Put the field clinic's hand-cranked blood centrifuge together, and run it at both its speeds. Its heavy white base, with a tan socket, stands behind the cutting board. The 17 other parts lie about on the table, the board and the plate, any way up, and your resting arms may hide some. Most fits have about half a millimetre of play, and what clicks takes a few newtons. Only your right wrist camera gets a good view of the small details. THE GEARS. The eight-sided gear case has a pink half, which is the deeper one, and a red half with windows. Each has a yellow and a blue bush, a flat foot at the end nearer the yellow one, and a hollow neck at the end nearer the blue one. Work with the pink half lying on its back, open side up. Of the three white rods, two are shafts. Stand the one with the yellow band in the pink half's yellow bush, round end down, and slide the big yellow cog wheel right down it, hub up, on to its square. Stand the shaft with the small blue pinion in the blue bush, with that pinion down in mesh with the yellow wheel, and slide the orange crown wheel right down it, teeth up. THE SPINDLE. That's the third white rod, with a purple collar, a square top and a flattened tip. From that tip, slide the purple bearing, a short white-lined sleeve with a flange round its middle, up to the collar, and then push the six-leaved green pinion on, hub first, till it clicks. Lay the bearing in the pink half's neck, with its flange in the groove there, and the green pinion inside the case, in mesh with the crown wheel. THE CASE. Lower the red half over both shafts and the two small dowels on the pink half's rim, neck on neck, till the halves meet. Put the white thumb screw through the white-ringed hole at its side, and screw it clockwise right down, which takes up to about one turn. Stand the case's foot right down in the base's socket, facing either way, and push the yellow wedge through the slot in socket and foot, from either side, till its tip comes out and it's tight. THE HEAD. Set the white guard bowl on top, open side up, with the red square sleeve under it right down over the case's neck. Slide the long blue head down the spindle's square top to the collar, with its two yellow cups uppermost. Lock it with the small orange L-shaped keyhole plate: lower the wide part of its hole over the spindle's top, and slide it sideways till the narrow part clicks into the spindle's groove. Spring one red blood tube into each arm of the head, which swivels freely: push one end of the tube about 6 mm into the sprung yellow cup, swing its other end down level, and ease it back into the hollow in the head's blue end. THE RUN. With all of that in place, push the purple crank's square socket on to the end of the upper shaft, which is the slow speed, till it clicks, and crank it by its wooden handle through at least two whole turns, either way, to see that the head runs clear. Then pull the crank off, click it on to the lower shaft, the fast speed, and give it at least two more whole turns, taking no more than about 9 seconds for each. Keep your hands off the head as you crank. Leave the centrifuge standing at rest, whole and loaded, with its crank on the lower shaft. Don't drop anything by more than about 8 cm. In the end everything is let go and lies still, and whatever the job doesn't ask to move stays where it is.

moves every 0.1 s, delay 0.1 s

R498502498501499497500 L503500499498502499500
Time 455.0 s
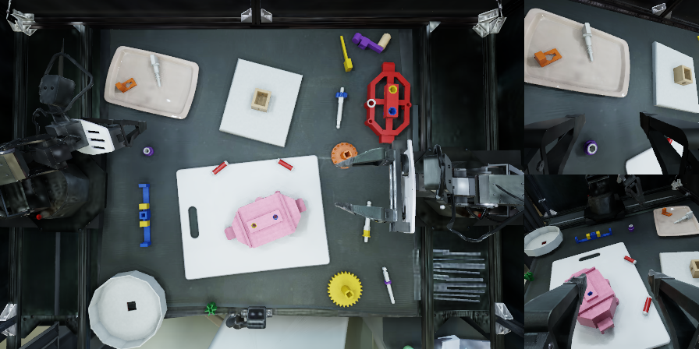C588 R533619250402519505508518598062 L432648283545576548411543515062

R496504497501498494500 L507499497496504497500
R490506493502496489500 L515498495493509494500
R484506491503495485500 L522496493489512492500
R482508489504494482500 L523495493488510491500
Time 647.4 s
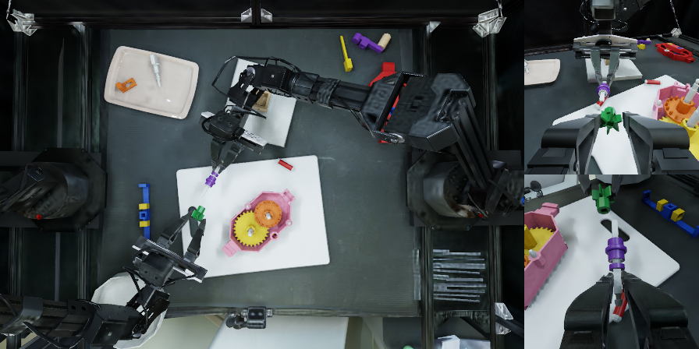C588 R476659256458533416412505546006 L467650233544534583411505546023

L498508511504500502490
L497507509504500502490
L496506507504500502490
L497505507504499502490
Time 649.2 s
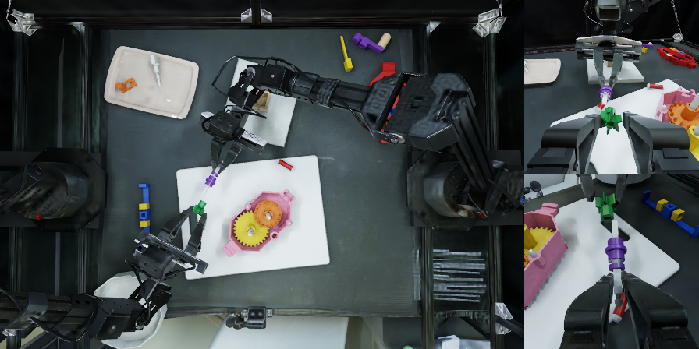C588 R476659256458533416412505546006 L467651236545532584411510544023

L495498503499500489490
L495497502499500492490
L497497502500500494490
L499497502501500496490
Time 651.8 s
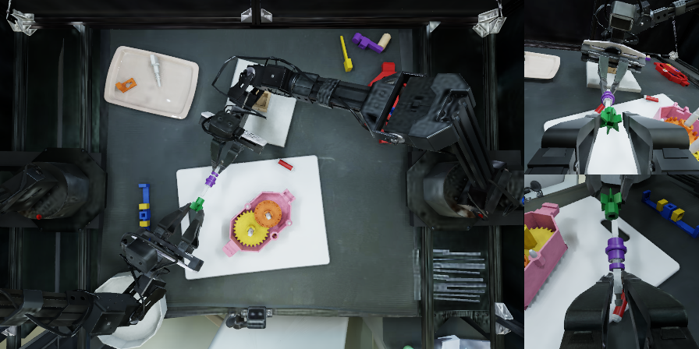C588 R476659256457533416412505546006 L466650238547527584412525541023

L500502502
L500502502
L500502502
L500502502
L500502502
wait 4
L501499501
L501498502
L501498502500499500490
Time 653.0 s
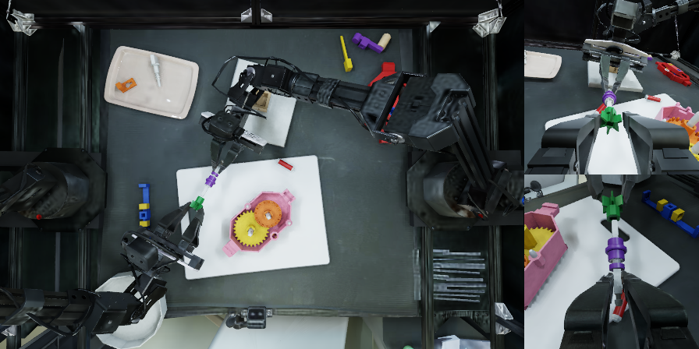C588 R476659256457533416412505546006 L466650239546528584412525540023

L501498503
L501498503
L501498503501499500490
L502498503
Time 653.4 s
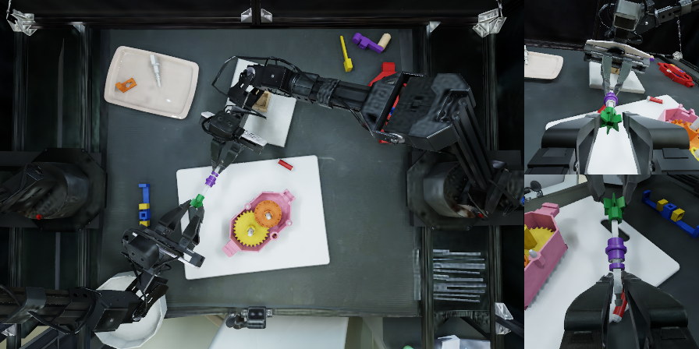C588 R476659257457533416412505547006 L466651240545528585411525539023

L502498503501499500490
L502499504500499501490
L503500505
R500501498 L503500506
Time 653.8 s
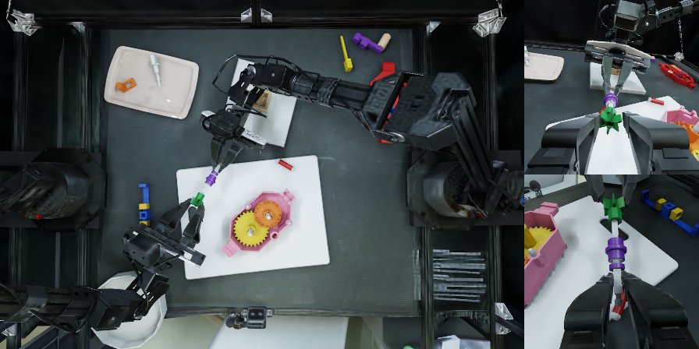C588 R476659257457533416412505547006 L466651241545528585411524539023

R500500498 L504500506499499501490
R500500498 L503499504
R500500498 L502499503
R500501498 L501499502
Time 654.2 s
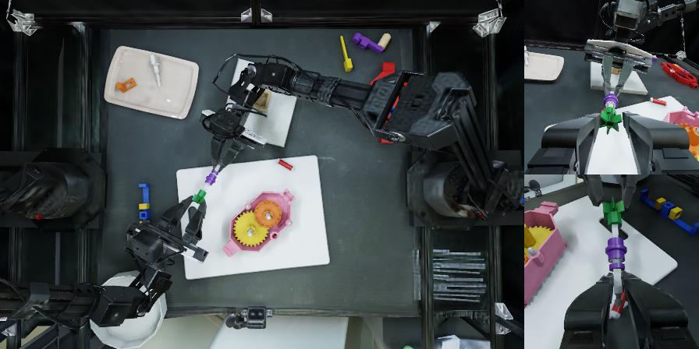C588 R476659258457533416412505547006 L467651242544529585411524538023

R500500498 L501499501
R500500498 L501498501
R500500498 L501498501
R500500498 L501498501
R500500498 L501498501
R500500498 L501498501
R499500498 L501498501
R499500498 L501498501
R500500498 L501498502
R500500498 L501498502
R500500498
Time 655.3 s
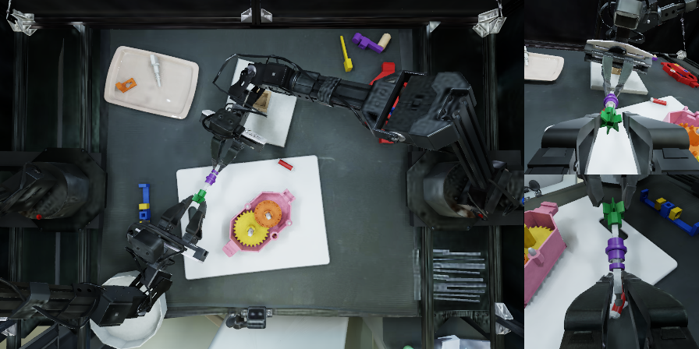C588 R476659258457533416412505547006 L467651242544529585410523538023

hold
R500501498
R500501498
R500501498
R500501498
R500501498 L501500500
R500501498 L501501501
R500501498 L503502503500501498490
R500501498 L504503505500503498490
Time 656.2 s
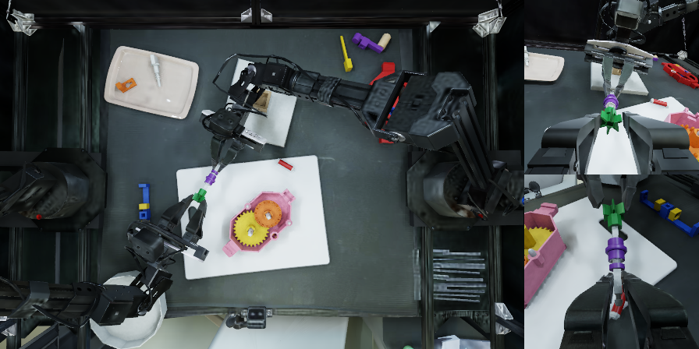C588 R476659257457532416412505547006 L467651243543529585410524537023

R500501498 L505504506500504497490
R500501498 L505505506500504498490
R500501499 L504503507500503498490
L503503508
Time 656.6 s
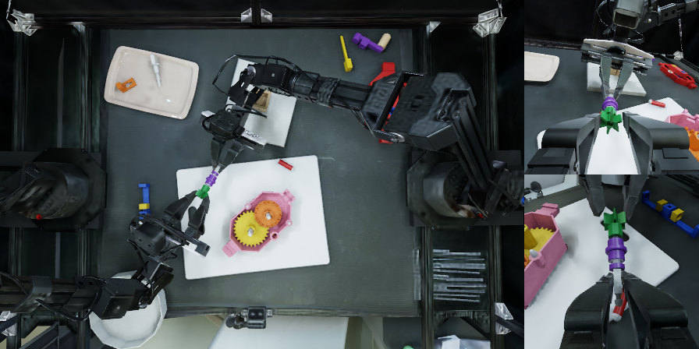C588 R476659257457532415412505547006 L469652245547528584412526540023

L502503509
L501503511501501499490
L501503513
R499499497 L501503515
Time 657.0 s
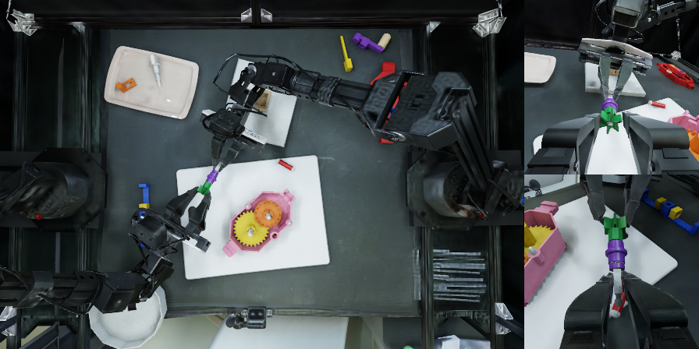C588 R476659258457533416412505547006 L469653248549528583413526542023

R498499496 L501503516501500499490
R498499494 L501503517
R498499491 L501503519502499499490
R497498488 L501503519
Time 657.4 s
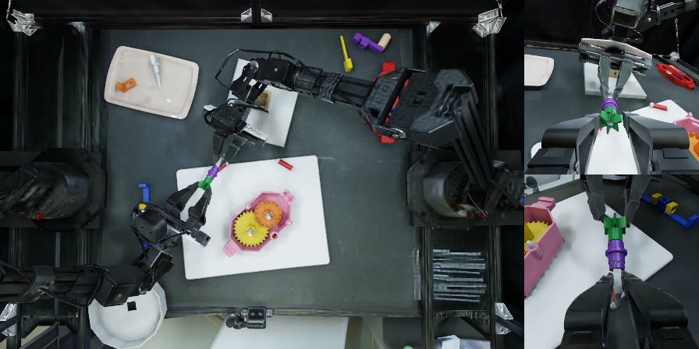C588 R476660261456534417413505549006 L470653250550527582414526544023

R497498486 L501503518
R497498483 L501503517
R496498481499497500495 L500502513
R496497480499497500495 L500501509
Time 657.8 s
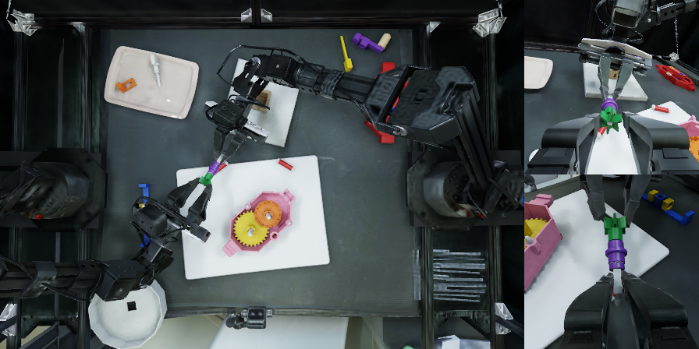C588 R477660263455534418413505550006 L470654252551526582414526544023

R496497480498497501495 L500500502
R496497480498497501495 L499499497
R496497480499497501495 L499500496500497500490
R496498480499496500495 L500500492
R497498481499496500495 L500500491
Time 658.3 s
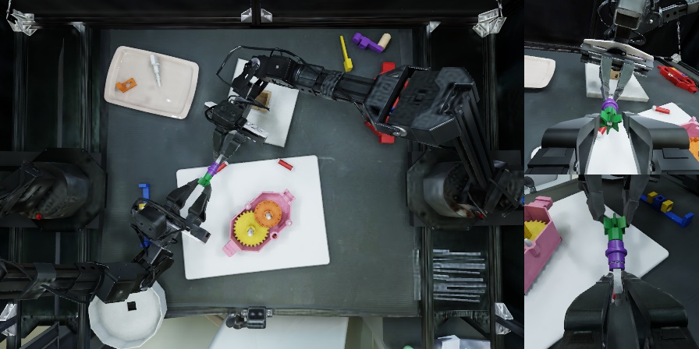C588 R476660262455534417413505549006 L469653251549527583413527542023

R498498484499497500495 L500499491500500500490
R498499486 L500500491
R499500489 L501500491500500501490
R499500490 L500500490
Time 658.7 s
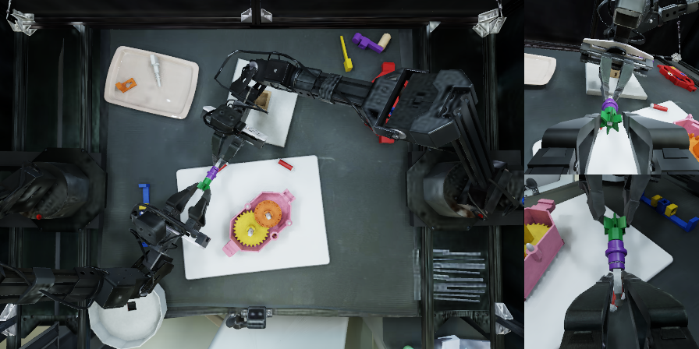C588 R476659259456533417412505548006 L469653249548527583413527541023

R500500492 L500500490
R500500494 L501500492
R500500496 L501501494
R500500497 L501501496
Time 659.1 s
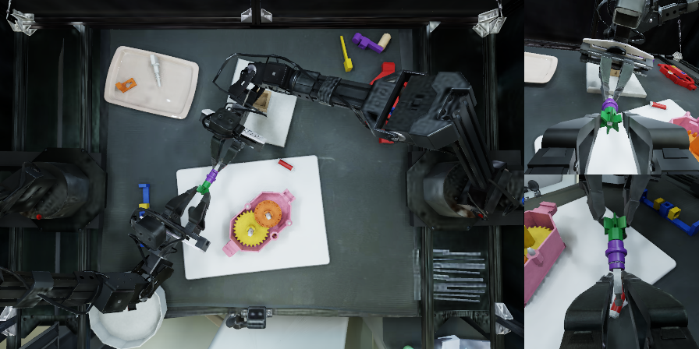C588 R475659258457533416412505547006 L469652247547528584413527541023

R501501497 L502501496
R501501497 L502501496
R500500498 L502501496
R500500498 L501501496
R501501497 L502501496
R501501497 L501501496
R500500498 L502501496
R500500498 L502501496
R500500497 L501501497
R500501498 L501500497
R500501498 L501500497
R500501498 L501500497
R500501498 L501500497500500500519
R500500497 L501500498500500500519
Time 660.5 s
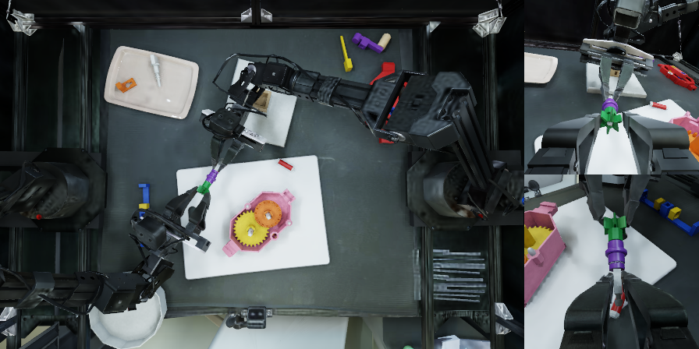C588 R476659258457533416412505547006 L469652247547527584412526541024

R500501498 L500499496500500500517
R501501505 L499500495
R501501510 L492493486498500500500
R501501511 L487487477497501500500
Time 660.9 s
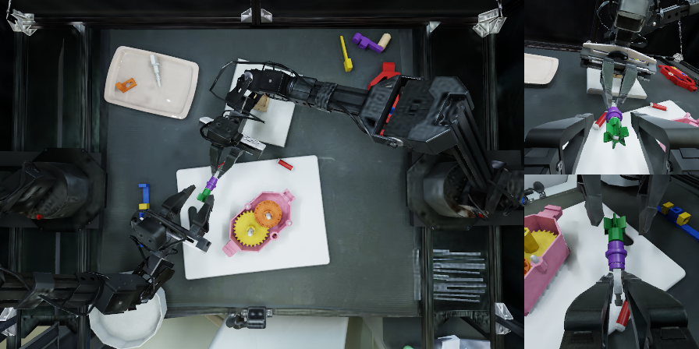C588 R475659254459533415411505545006 L468652247545527585412526539042

R501501511 L486476484490500502500
R501501511 L488469497485499503500
R503496514 L489469514481498504500
R505492517 L489473524480497505500
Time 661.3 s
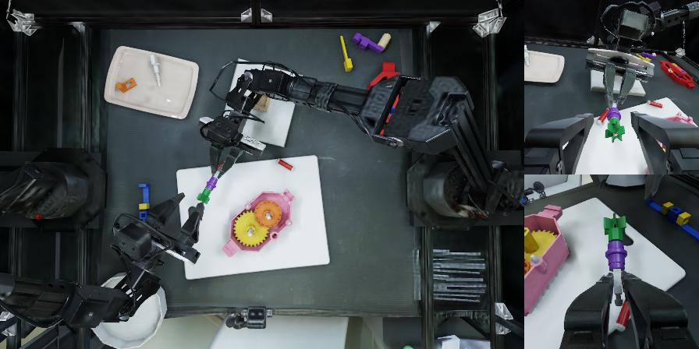C588 R475659254459533415411505545006 L465643243545538581411527536042

R505491517 L490482523485498504500
R515490516501503499495 L489486525486498503500
R524490513501504498495 L488488527485499504500
R526490512501504498495 L489488528486498504500
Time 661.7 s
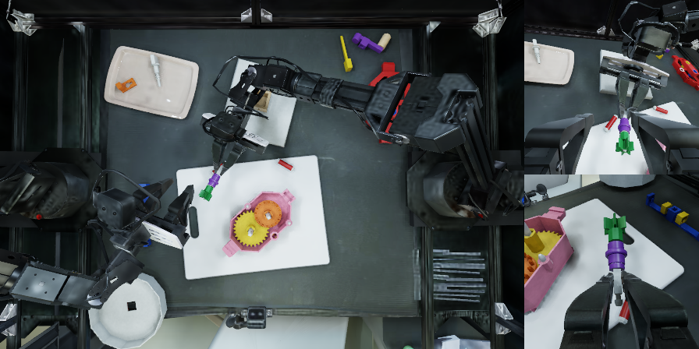C588 R478657255459533415411507546006 L461635252540555573409529528042

R532493510502504497495 L489491530486498504500
R538496506502505495495 L488493531486498504500
R543498504502506495495 L488494534485498504500
R530500506501505496495 L492497522490499502500
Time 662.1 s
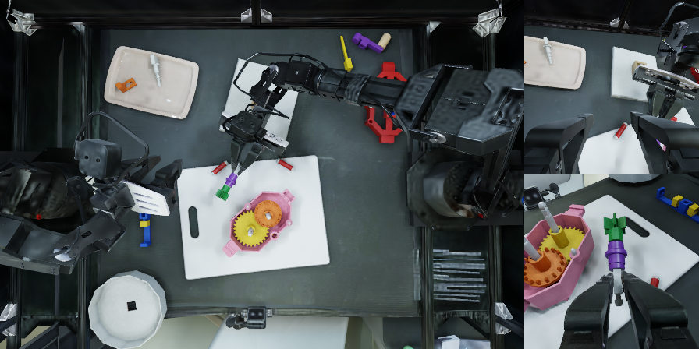C588 R489654255457536417413510549006 L457630264535569564406529520042

R530501505501504496495 L493499522490499502500
R535500502501505495495 L493500525489500503500
R541500500501505495495 L491498535486497503500
R531500503501504496495 L496497525489497501500
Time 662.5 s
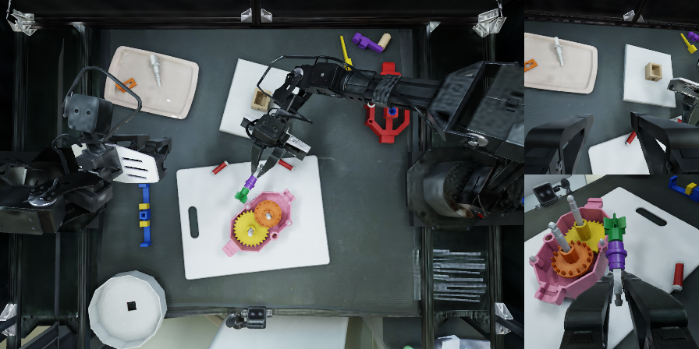C588 R500653254456539419416513552006 L452630274530578554405526516042

R531502502501504496495 L497497524489498500500
R535502499501505495495 L497498526489499501500
R540501498502506494495 L494498536487497501500
R532501500501505495495 L497499528490497500500
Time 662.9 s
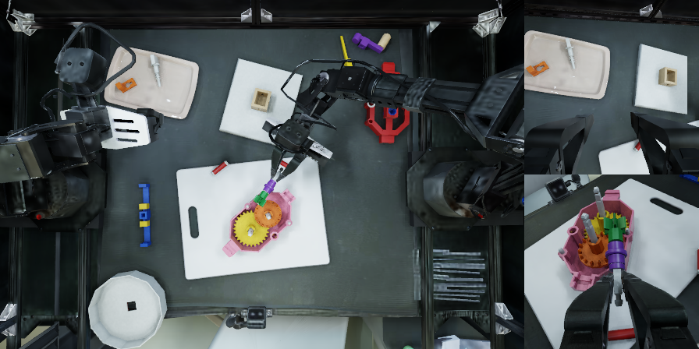C588 R511652252455542421419516556006 L447629284525586544403523510042

R531502498501505493495 L499502528489497500500
R534502495501506491495 L499504530488499501500
R538501493502507490495 L495506537487497502500
R530503496501506492495 L497504529490496500500
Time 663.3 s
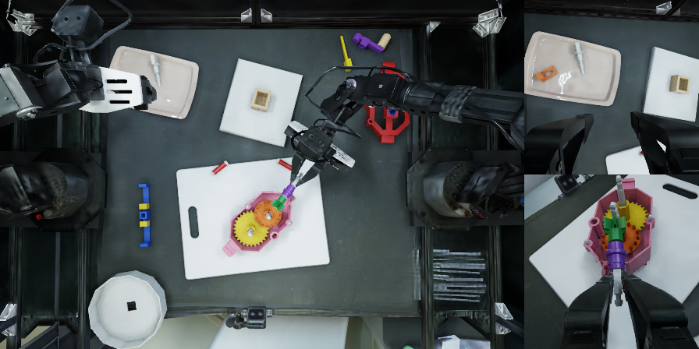C588 R523650248454548426424521561006 L443631297521593530402520504042

R516504498501507491495 L498506527490497501500
R505504498501508490495 L498508531488498502500
R501504496501508489495 L495511538486497502500
R501505495501505492495 L497507528491497501500
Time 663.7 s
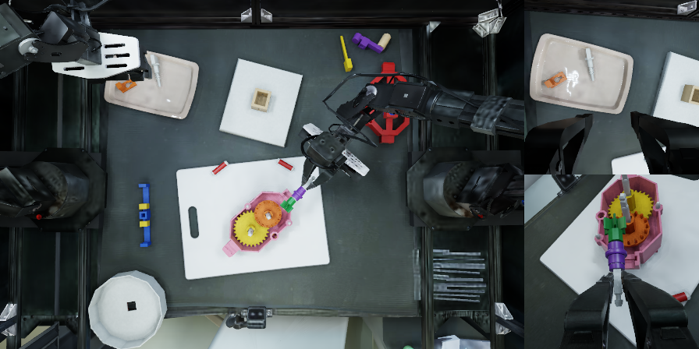C588 R525649247452553430431526567006 L440634305517597519402517500042

R497510498501503493495 L498510526491497501500
R493513501500503494495 L499513528488498502500
R489514502500503495495 L495516534487497502500
R492516503500502496495 L494519534485496503500
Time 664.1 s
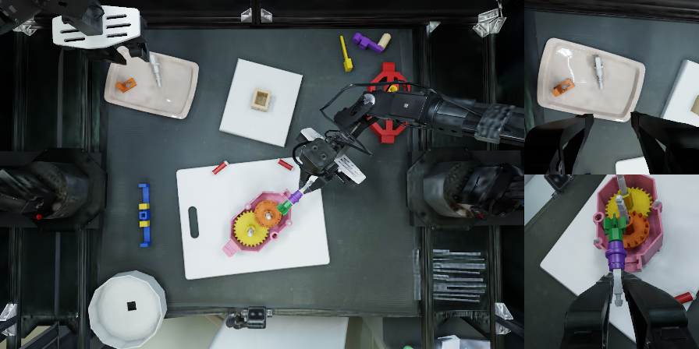C588 R523650245452557433435529571006 L437638314513599505401513495042

R496516503499501497495 L495522533485496503500
R499515504 L497520528487497502500
R500512504 L498521524487497502500
R500509504 L500521520488497502500
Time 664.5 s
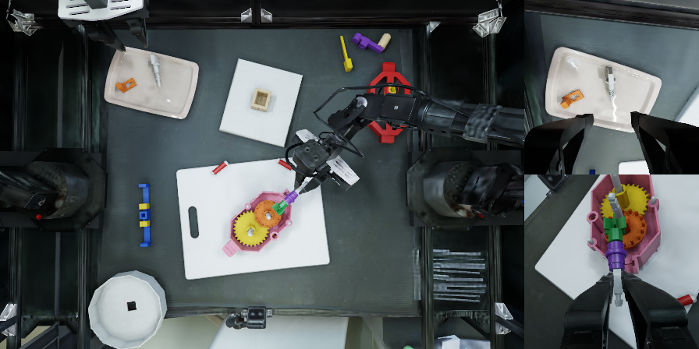C588 R522652245453558433437530571006 L433645324508599487401507490042

R500508504 L500521518489497502500
R500508504 L502514513493498501500
R500508504 L503512509495498500500
R500508504 L505511506497499500500
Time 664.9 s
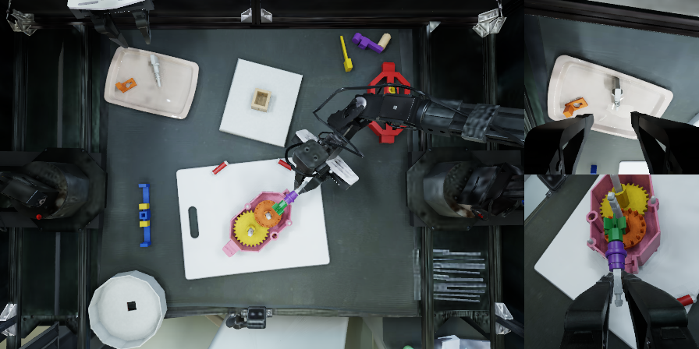C588 R522653245453558433437530571006 L431652329505596474401502487042

R500508504 L505511506498499499500
R500508504 L505508505499499499500
R500506504 L505507505499499499500
R501503502 L505505504
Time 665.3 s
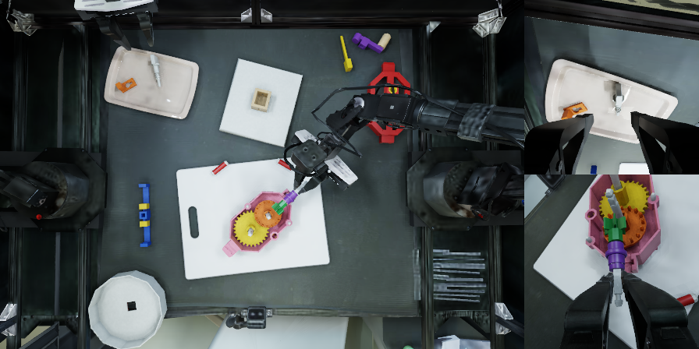C588 R522654245454558433437531571006 L431657330504595470401500486042

R500501503 L505505503
R500501503 L505505502
R501501502 L505506502
R501501502 L504505501
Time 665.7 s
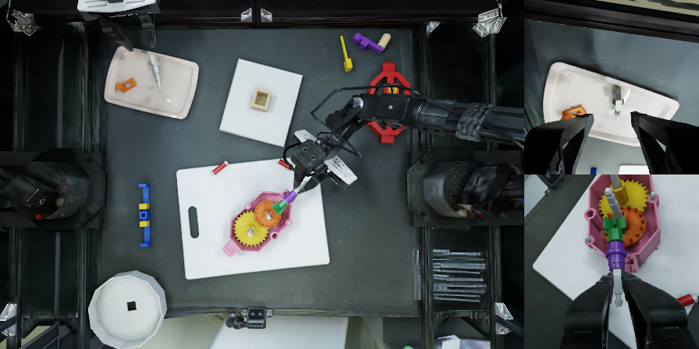C588 R521654245454558433437531571006 L432658330504595470401500486042

R501501502 L504503500
R501501502 L503502499
R501501502 L504502499
R501501502 L503502499
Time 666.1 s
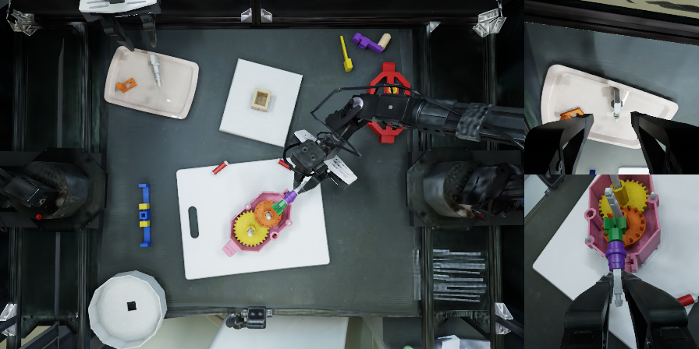C588 R521654245454558433437531571006 L432659330505595470401500486042

R501501502 L503501499
L503501499
L503501500
L503501500
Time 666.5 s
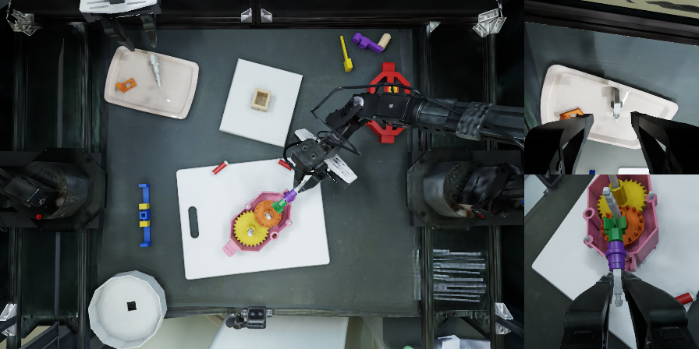C588 R521654246453558433437531571006 L432659330505595470401501486042

L503500500
L503500499
L503500499
L503500500
L502500500
L502501500
L502500500
R500501500498500499495 L502500500
R500502500495500497495 L502500500
R499502500492500496495 L502500500
R497501501493500496495 L502500500
R496501502493500497495 L502500500
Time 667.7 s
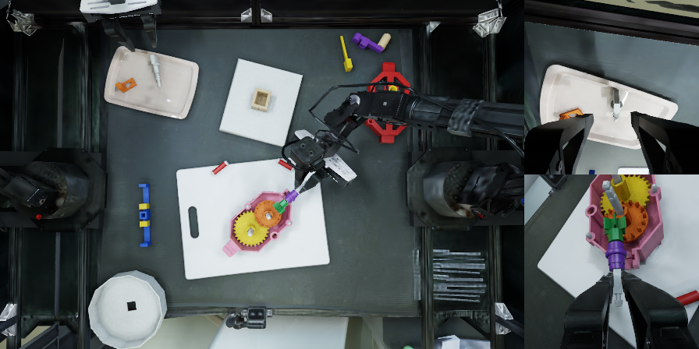C588 R522656246456556430438538569006 L432659330505595470401501486042

R497501502496500498495 L502500500
R497502502 L502500500
R496502501 L502500500
R496502501 L502500500
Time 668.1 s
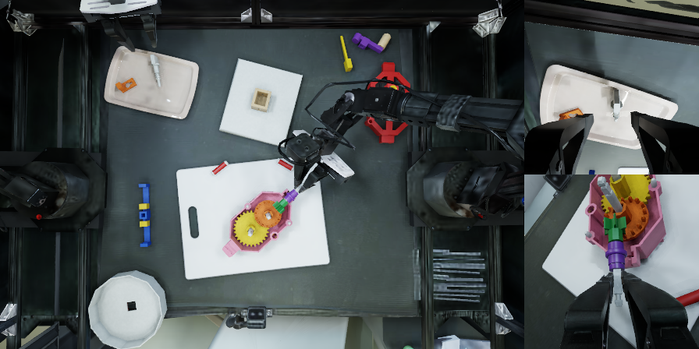C588 R522657246458554427440544567006 L432659330505595470401501486042

R496500501 L502500500
R496498501 L502500500
R496497501
R496497501
R496497501
R496497501
R496497501
R496497501
R497498501
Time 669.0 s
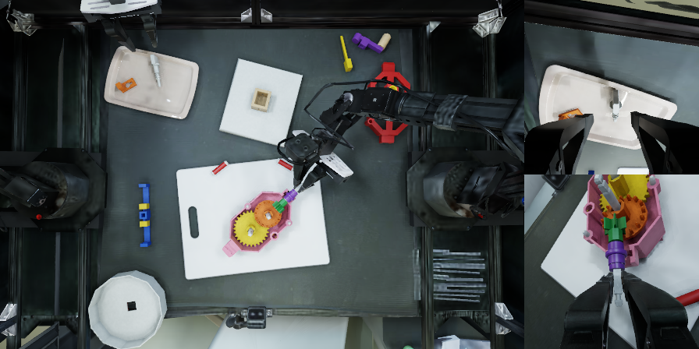C588 R522658246458553427440544567006 L432659330505595470401501486042

R498499500
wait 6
R500500499
R500500499
R500501499
R500503498
R500505498501500499495
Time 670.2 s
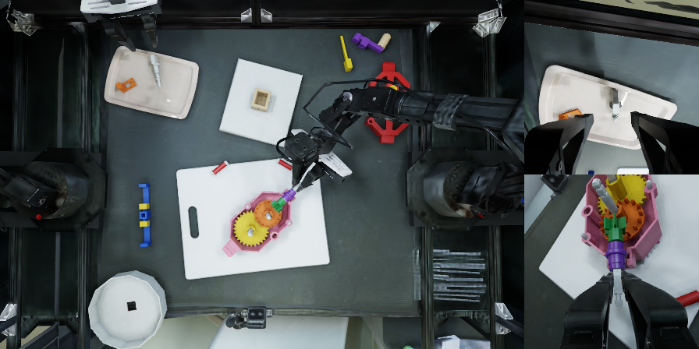C588 R521658246457553427440543567006 L432659330505595470401501486042

R501506499
R501507498499499498495
R502507498496499497495
R501506499496499498495
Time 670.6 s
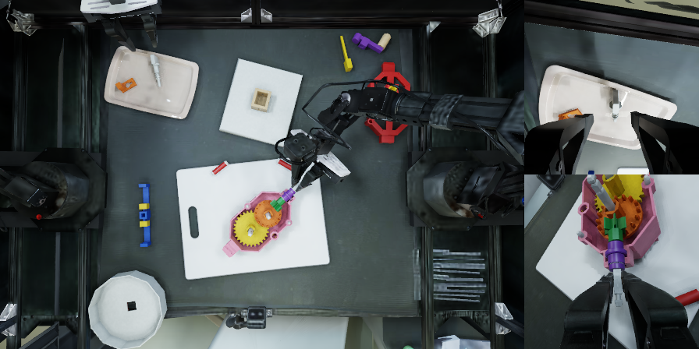C588 R521660246457554427440544567006 L432659330505595470401501486042

R501504500496500498495
R501502500
hold
hold
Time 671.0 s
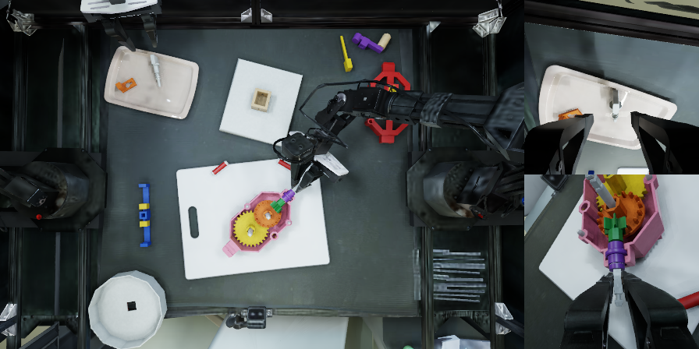C588 R521661246459552425441547565006 L432659330505595470401501486042

hold
R501500501500500500514
hold
R500500501500500500513
hold
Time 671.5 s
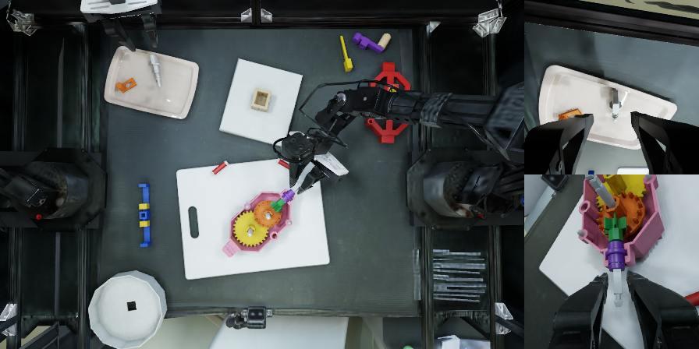C588 R521661246459552425441547565020 L432659330505595470401501486042

R503494506
R506488510
R509480518501503499500
R512474522502504499500
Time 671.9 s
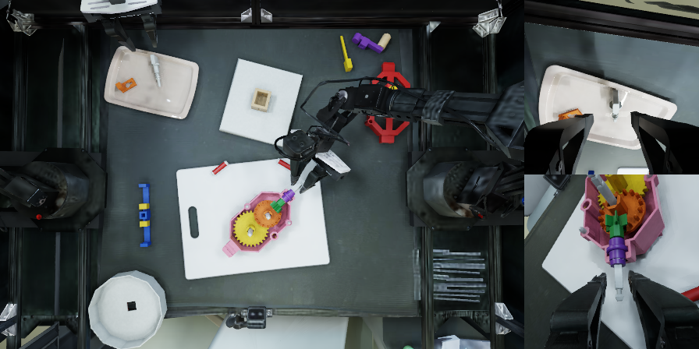C588 R523660247459552425441549565021 L432659330505595470401501486042

R515479522502509497500
R518486519502513495500
R521493517502517492507
R522497516502519491507
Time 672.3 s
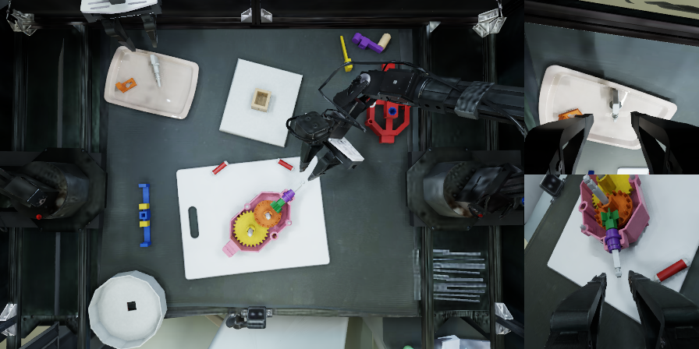C588 R527653255453555431452550572022 L432659330505595470401501486042

R522499516502520491507
R522500515503520491500
R522500515503521491505
R523500515503521490500
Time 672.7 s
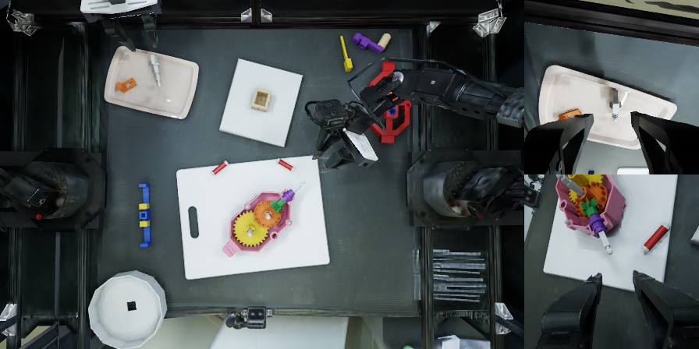C588 R533653261444562445476552582030 L432659330505595470401501486042

R523501515502521490505
R523502515502520490500
R523503516502520490505
R523503516503520490500
